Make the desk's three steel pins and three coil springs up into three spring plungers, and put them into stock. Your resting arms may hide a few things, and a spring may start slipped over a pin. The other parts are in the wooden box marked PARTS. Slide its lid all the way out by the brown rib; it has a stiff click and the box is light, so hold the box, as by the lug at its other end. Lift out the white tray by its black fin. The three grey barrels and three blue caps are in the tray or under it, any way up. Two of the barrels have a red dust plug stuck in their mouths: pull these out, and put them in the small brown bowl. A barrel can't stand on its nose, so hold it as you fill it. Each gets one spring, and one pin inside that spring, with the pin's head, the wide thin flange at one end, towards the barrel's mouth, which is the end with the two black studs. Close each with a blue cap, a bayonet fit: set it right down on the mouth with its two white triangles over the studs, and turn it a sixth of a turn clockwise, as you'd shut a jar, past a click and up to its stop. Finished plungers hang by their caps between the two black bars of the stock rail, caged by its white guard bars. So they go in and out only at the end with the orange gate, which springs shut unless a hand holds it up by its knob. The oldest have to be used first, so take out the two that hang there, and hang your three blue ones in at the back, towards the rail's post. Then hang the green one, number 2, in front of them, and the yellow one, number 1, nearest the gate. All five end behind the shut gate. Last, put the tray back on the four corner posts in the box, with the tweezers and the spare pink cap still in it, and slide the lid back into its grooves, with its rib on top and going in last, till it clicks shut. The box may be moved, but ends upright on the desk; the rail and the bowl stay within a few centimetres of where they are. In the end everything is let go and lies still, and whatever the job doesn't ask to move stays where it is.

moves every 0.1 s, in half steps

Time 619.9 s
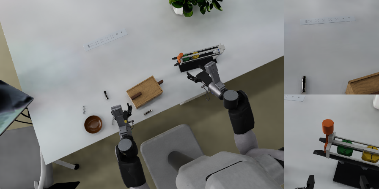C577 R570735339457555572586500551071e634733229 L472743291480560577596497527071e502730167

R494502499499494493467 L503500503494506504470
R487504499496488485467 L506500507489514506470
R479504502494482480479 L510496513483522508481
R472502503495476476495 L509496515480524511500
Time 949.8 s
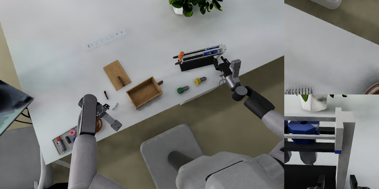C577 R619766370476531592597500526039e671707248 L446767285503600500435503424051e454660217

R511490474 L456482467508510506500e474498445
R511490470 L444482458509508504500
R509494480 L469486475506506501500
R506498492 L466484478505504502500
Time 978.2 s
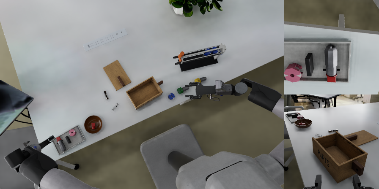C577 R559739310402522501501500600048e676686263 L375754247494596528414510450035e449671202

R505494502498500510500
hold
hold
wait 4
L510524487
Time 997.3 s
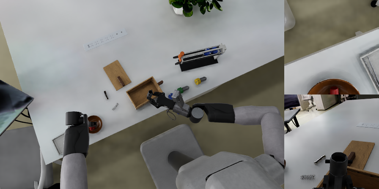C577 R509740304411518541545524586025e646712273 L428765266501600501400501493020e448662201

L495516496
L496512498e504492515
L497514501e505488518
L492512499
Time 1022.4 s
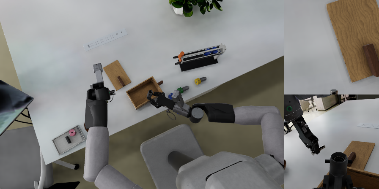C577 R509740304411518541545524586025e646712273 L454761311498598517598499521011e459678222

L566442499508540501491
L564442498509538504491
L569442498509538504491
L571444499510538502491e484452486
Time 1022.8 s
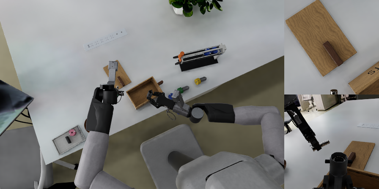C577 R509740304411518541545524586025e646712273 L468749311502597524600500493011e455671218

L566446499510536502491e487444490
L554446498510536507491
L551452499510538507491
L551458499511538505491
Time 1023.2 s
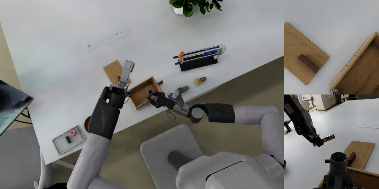C577 R509740304411518541545524586025e646712273 L480739311506595530594505466011e453662215

L544464500511536505491e497448492
L538468499510534507491e499444493
L525472498511534509491
L527476499514536508491
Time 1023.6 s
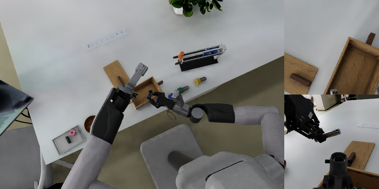C577 R509740304411518541545524586025e646712273 L488733311510593536582513444011e453654214

L519484497511534509491
L516488498511534509491
L512488499514534508491
L511490496514534508491
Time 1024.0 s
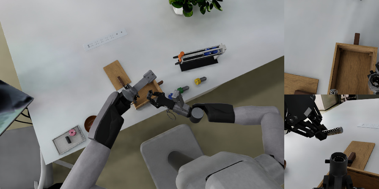C577 R509740304411518541545524586025e646712273 L491730311513590542566523429010e452650211

L510492498513532510491
L510492498512532512491
L512492497512534512491
L512492497513532510491
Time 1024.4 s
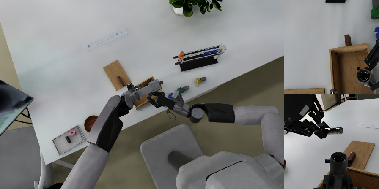C577 R509740304411518541545524586025e646712273 L493728311518586548541538417010e451648208

L510492498515532511491
L510492498514532513491
L511492496514530513491
L512490497516530514491
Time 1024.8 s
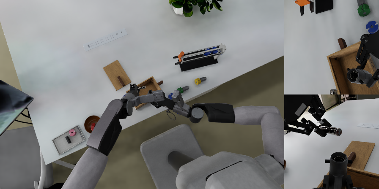C577 R509740304411518541545524586025e646712273 L496726311521582553517550415011e451646205

L510492498516530514491
L512492499516530514491
L510492498517528516491
L512490499517528516491
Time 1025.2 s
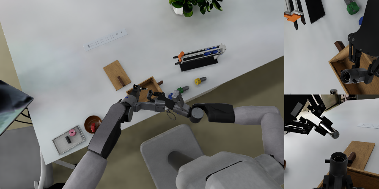C577 R509740304411518541545524586025e646712273 L498725311524578557495560420011e450646203

L513490499517530516491e494508489
L511490500517528516491e494510489
L512494497516528514491
L514494498518528514491
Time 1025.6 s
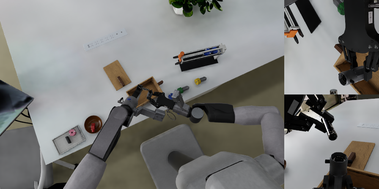C577 R509740304411518541545524586025e646712273 L500722311528573562468568434011e449646200

L510494498519526517491
L512492499518526519491
L512490499518526519491
L513490499519526517491
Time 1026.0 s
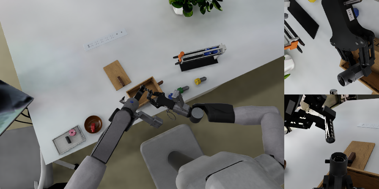C577 R509740304411518541545524586025e646712273 L503720311531568566447570453011e449646199

L512492499520524518491
L512492499520524520491
L512492497520524520491
L512490499520524520491e496510489
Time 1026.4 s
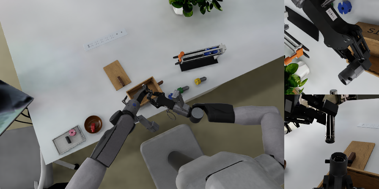C577 R509740304411518541545524586025e646712273 L505718311534562571430567475011e449646198

L512494497520522520491e495514491
L514492498520522518491
L514494498520522520491
L512494499519520522491
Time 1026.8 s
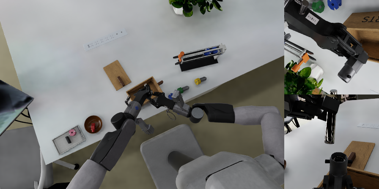C577 R509740304411518541545524586025e646712273 L507716311537556574418557497011e448647196

L512492499521520522491
L513490499523520521491
L512492499521520521491e495514491
L512492499521520522491e495516491
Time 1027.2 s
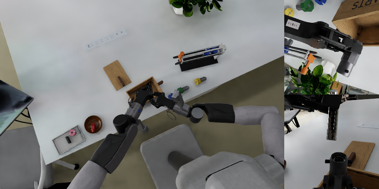C577 R509740304411518541545524586025e646712273 L509714311539550577410540519011e448648196

L512492497521518522491
L514492498523518521491
L514494498523516521491
L512494499522516523491
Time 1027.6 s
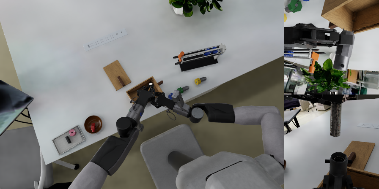C577 R509740304411518541545524586025e646712273 L512711311541543580409520536011e448649195

L512494497522516525491
L513492499522514523491e497512497
L508504497513508515491e497520497
L502516496
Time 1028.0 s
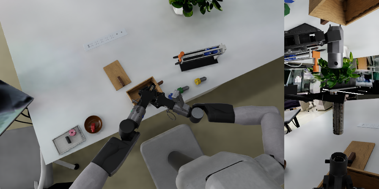C577 R509740304411518541545524586025e646712273 L514711311542539582411502545011e447651195

L500520496502502501491
L499518497
L498520495501500503491
L498518495
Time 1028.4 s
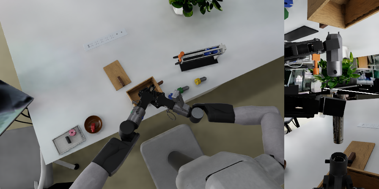C577 R509740304411518541545524586025e646712273 L514714311543538582411500546011e447652195

L500514496
L501510498
L500504500e497512497
Le497512497
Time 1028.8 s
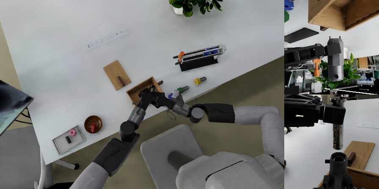C577 R509740304411518541545524586025e646712273 L514715310543538582411500546011e447653195

hold
hold
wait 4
L497506501
L497510503
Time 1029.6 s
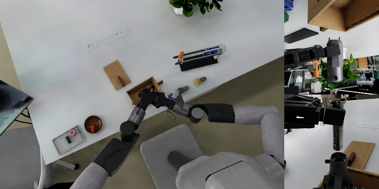C577 R509740304411518541545524586025e646712273 L513716310542538582411500546011e447654195

L495514502
L497516501
L498514499
L501512498
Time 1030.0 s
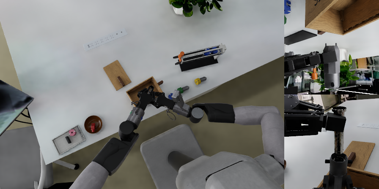C577 R509740304411518541545524586025e646712273 L512718311542538583411500545011e447655195

L501512498
L502514496
L502514496
L502514496
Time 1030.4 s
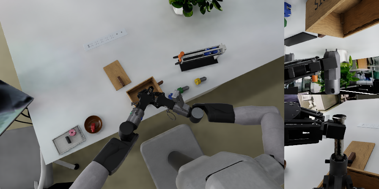C577 R509740304411518541545524586025e646712273 L512720310542538583411500545011e447656196

L500514496
L500516496
L498520495e499516497
L498522495e499516497
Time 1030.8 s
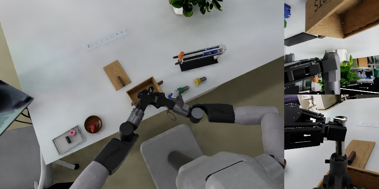C577 R509741304411518541545524586025e646712272 L512721310543536583411499546011e447657196

L496524494
R499494502 L494526493
R497494501 L500500500500500500491
R497494501 L500500500
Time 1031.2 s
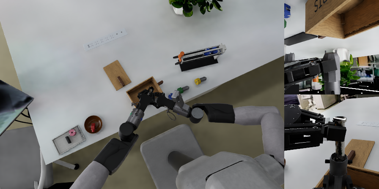C577 R509741304411519541545524586025e646712272 L513722310543535583411499546011e447658196

R497494501
R498496499 L499506497
R498496499 L499506497
L499502497
L500496496496500500491
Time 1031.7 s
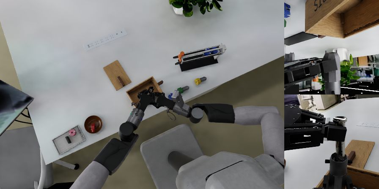C577 R509741304411518541545524586025e646712272 L512721310543536583411500546011e447658195

L499498497
L498500499496500500491
L499502497
L498502495
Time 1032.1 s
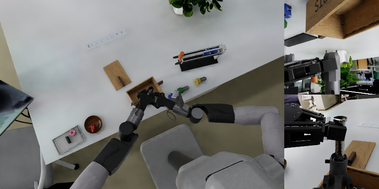C577 R508741304411518541545524586025e646712272 L512721310542538582411500546011e447657195

L501502494
L505504494
L505506498
R503508499 L507502503
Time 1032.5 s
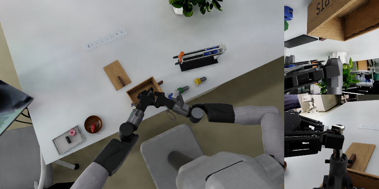C577 R508739304411517541545524586025e646712273 L512722309542539582411501545011e447657195

R503508499 L505502504
R501508498 L500500504
R501508498 L499500502
R503508499 L500500500
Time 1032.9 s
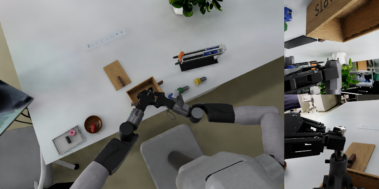C577 R508739304411517542545524586025e646712273 L512723310542539582411501545011e447657195

R501508498 L502506496
R501508498 L502510496
R502508496 L501506498
R502506496 L501506498
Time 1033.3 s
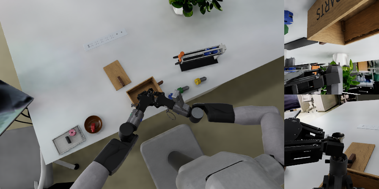C577 R508739304411517542545524586025e646712273 L512725309542539582411501546011e447658195

R501506498 L501508498
R502506496 L499510497
R502508496 L500504500
R501508498
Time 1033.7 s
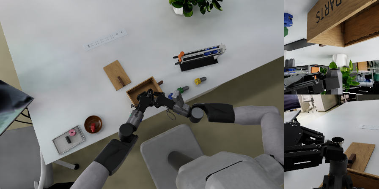C577 R508740304411517541545524586025e646712273 L512726309542538582411501545011e447659195

R501506498
R501506498
R501506498
R501508498
R501508498
R502506496
R502506496
R501506498
R501504498
R501504498
R502506496
R502506496
R502506496
R501504498
R501504498
R501504498
R501504498
R501504498
R501504498
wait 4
L500500500500500500525
L500500500500500500525
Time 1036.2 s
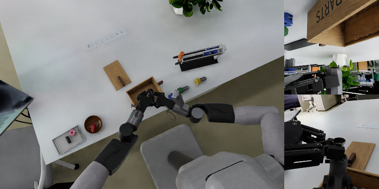C577 R508740304411517541545524586025e646712273 L512726309542538582411501546023e447659196

L500500500500500500519
hold
hold
hold
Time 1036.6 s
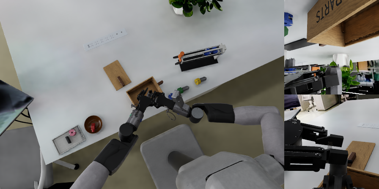C577 R508740304411518541545524586025e646712273 L512726309542538582411501546034e447659194

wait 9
L489488475
L477474453
L484486462486492496516
L503500479473486492516
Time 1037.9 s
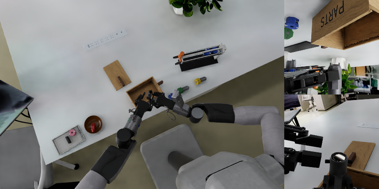C577 R508740304411518541545524586025e647711272 L509725302540544580409506542044e446657188

R524500511 L521510496471484491510
R546500520 L528516510473482492500
R563500530 L530520511475486493500
R568498530 L527518508478488495500
